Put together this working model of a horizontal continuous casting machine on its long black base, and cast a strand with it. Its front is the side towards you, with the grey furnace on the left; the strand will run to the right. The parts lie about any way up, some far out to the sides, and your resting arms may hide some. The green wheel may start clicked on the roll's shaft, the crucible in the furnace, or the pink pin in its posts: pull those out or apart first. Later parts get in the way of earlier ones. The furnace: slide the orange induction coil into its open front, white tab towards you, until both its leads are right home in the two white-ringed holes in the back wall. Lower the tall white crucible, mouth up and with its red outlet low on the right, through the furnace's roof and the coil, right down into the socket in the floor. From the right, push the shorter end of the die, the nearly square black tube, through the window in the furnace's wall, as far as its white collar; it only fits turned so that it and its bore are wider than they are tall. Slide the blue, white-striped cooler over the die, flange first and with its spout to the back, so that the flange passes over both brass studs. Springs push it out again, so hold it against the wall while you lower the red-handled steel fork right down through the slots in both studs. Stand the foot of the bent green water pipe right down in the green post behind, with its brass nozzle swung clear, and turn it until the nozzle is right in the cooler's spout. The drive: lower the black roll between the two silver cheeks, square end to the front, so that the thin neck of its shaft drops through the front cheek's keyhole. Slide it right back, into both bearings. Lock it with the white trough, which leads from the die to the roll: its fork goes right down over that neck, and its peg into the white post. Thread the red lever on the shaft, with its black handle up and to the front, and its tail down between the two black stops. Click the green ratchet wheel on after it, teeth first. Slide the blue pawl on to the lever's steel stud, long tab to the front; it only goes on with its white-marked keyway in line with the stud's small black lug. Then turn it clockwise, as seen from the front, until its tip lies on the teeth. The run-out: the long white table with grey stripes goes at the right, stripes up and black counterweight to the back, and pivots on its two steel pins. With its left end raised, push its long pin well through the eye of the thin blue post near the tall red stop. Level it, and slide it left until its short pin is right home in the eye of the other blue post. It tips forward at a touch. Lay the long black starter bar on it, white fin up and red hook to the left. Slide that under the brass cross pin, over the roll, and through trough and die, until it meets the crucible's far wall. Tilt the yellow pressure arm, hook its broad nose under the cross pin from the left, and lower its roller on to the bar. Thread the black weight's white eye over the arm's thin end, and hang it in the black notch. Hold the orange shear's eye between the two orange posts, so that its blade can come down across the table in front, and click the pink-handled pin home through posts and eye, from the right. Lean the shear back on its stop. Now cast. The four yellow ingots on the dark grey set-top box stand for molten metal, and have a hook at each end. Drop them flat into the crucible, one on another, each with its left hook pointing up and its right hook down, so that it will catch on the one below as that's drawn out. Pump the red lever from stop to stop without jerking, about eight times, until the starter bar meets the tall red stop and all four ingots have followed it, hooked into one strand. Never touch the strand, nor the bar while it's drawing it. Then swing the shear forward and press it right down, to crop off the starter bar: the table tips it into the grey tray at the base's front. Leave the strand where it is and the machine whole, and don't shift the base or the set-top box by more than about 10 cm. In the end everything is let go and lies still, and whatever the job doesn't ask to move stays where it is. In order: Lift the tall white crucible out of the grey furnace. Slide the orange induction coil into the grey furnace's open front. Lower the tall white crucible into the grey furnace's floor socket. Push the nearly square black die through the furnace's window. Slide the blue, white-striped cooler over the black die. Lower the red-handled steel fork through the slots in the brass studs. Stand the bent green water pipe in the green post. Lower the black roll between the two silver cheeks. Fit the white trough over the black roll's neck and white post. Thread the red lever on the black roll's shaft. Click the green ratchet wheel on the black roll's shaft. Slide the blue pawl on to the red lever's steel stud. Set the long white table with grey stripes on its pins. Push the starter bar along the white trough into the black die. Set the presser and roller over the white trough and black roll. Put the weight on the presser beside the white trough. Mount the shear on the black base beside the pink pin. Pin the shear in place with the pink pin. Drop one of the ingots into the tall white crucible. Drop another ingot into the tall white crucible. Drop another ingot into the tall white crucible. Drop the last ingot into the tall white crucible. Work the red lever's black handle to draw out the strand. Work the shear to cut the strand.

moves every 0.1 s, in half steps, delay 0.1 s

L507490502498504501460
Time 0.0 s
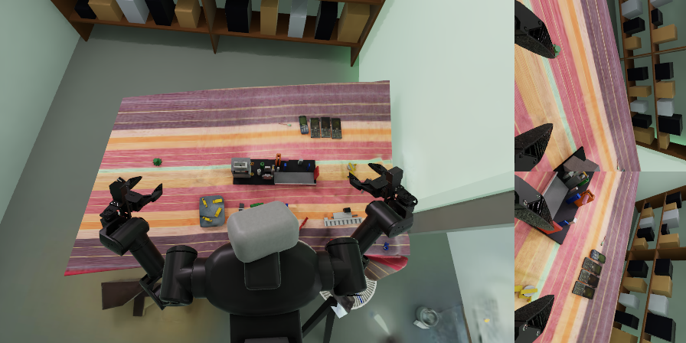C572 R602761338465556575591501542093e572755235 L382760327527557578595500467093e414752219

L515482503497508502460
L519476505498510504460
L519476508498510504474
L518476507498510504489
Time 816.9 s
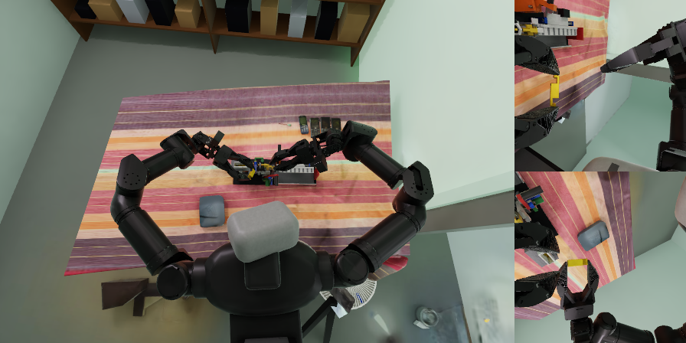C572 R508740333416550480447430549027e612691287 L491751326584531455460477411048e397687294

L515494506500506497490
L512496506500504497490
L511496504500504497490
L510496503500504497490
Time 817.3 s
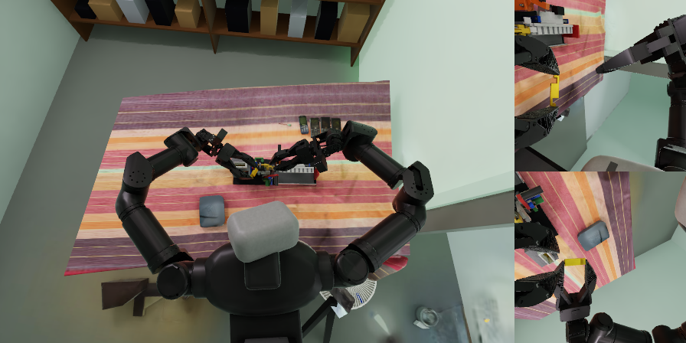C572 R508740333416550480447430549027e612691287 L493750327582529451456478413048e400688296

L511496504502504496490
L509496506
L509496506500504497490
L508494504
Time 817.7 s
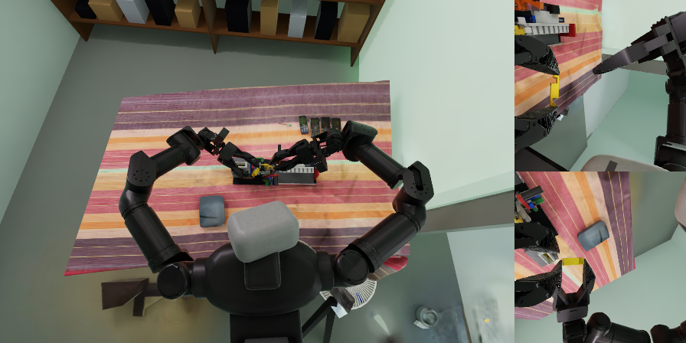C572 R508740333416550480447430549027e612691287 L495750328582528449454479414048e402689297

L511496504500504497490
L510496503
L511496504500504497490
L509496506
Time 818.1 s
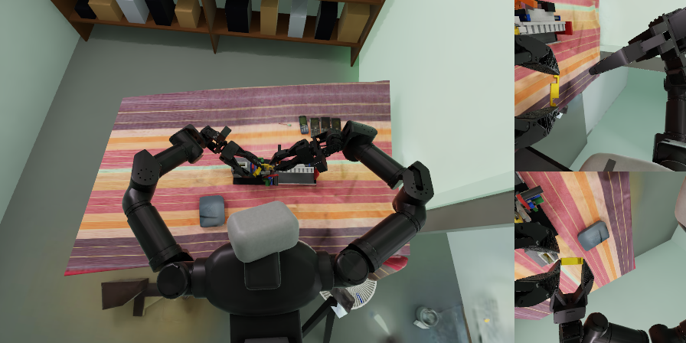C572 R508740333416550480447430549027e612691287 L496749328580527447451480415048e405690299

L509498506500502497490
L504498502
hold
hold
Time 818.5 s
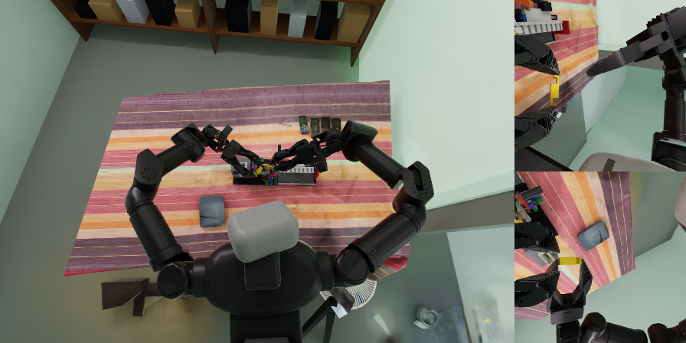C572 R508740333416550480447430549027e612691287 L498749328580526446450480416048e406691299

hold
R490506497
R479512496
R474514489
R477514490
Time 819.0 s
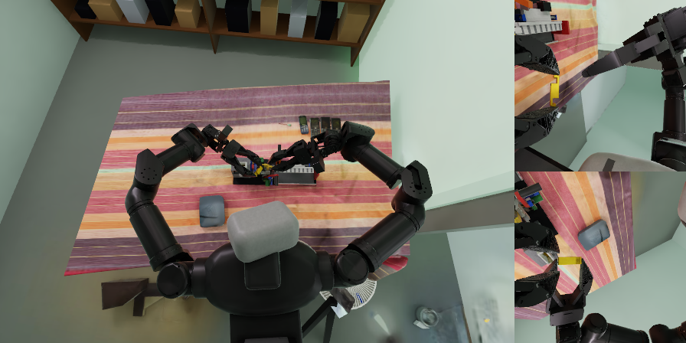C572 R506742333416550480448430549027e612692288 L498749328580526446450480416048e406691299

R481514492
R484512492499498498500
R487508492
R488508494
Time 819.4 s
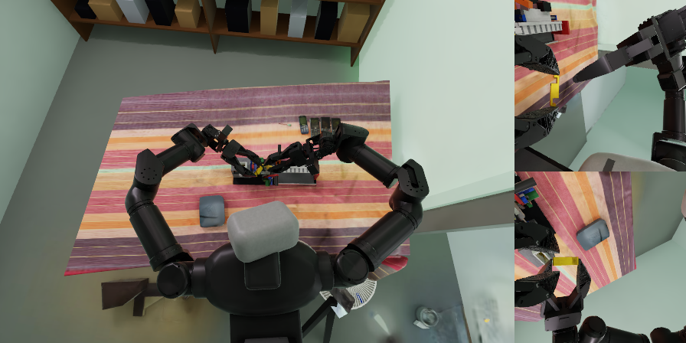C572 R502744332416550480447431549027e610693289 L498749329580526446450481416048e406691299

R488510494
R488510494
R490508493
R490508493
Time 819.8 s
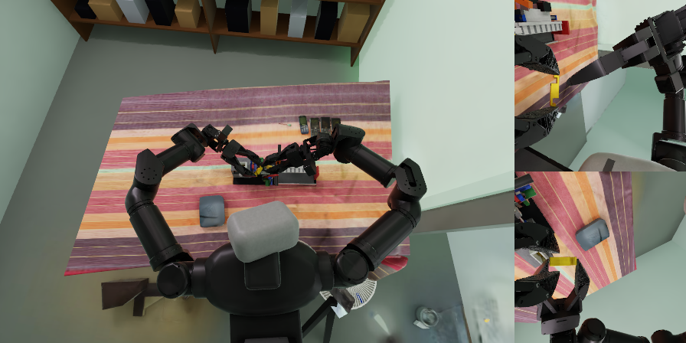C572 R500745331416550480447431549027e609693290 L498748329580526446450481416048e406691299

R491508494
R491506494
R494506495
R494506495
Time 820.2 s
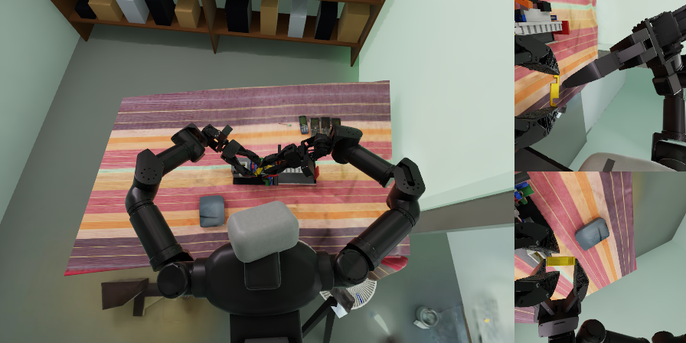C572 R498746331416550480447431549027e609694291 L498748329580526446450481416048e406691299

R494506495
R491506494
R491506494
R494506495
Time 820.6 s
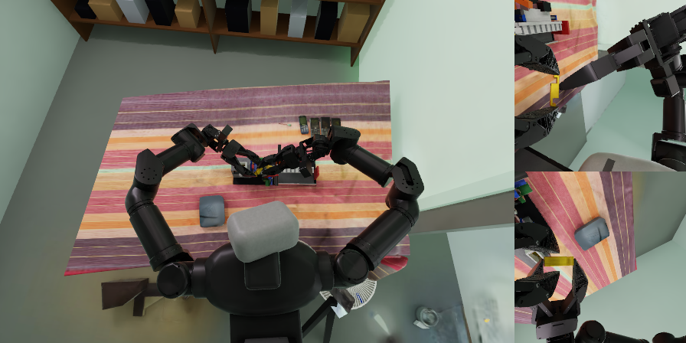C572 R496747330416550480447431549027e608694291 L498748329580526446450481416048e406691299

R494506495
R494508495
R492508493
R495506496500498500473
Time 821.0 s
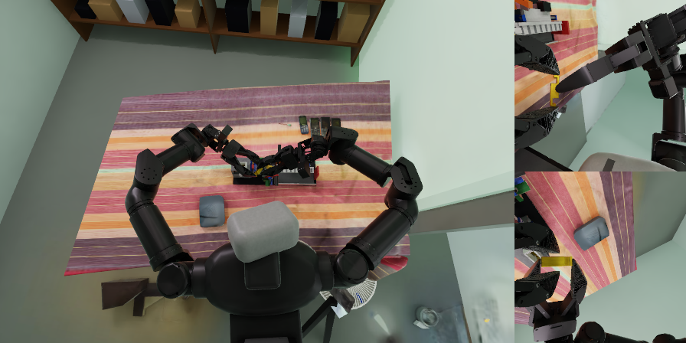C572 R495748330416550480447431549027e608694291 L498748329580526446450481416048e406691299

R498502497500498500473
R502502499500500500481
R502500499500500500485
R502500499500500500485
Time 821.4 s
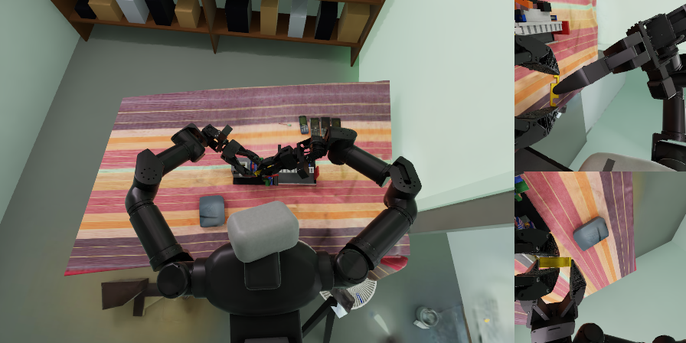C572 R494749329416550479446431548016e607695292 L498748329580526446450481416048e406691299

R502500499499500498485
hold
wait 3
L500500500500500500514
L500500500500500500511
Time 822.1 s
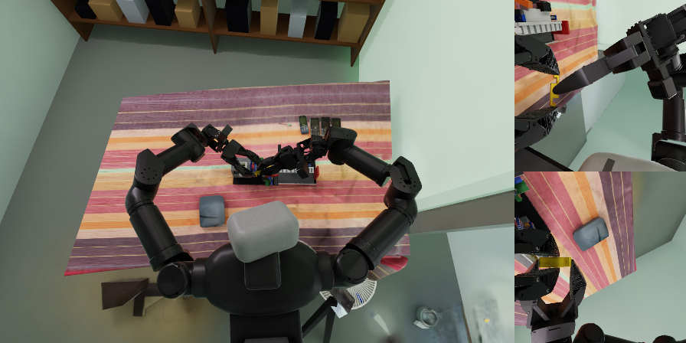C572 R494749329416551479446431548016e607695292 L498748329580526446450481416048e406691299

L500500500501500502509
hold
hold
hold
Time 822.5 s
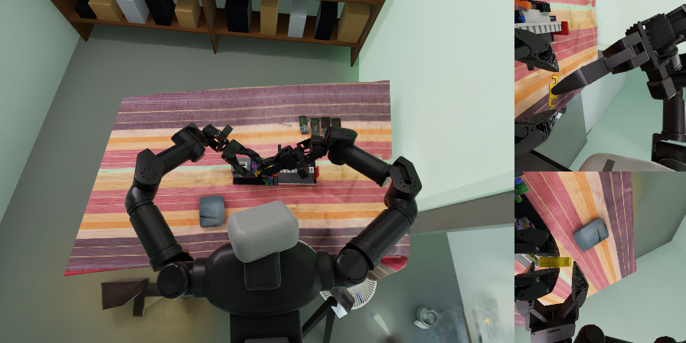C572 R495749329416551479446431548016e607695292 L498748329580526446450481416057e406691299

hold
L489498506
L480496513
L475494519
L477492520
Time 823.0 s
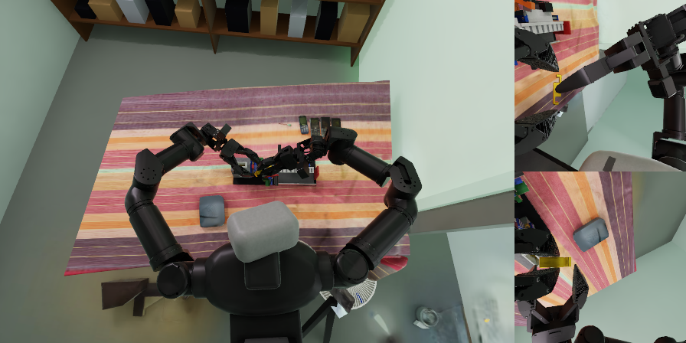C572 R495749329416551479446431548016e607695292 L495748330580527446449480416057e406691299

L484492515
L485492514
L485494514
L485494514
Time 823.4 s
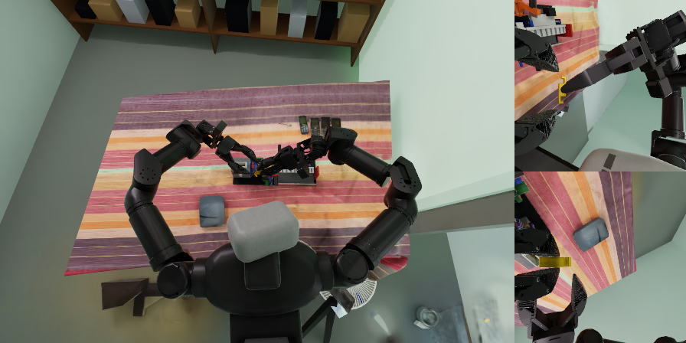C572 R495749329416551479446431548016e607695292 L492747332580527446449480416057e406691299

L487494512
L488494511
L488496511
L490496507
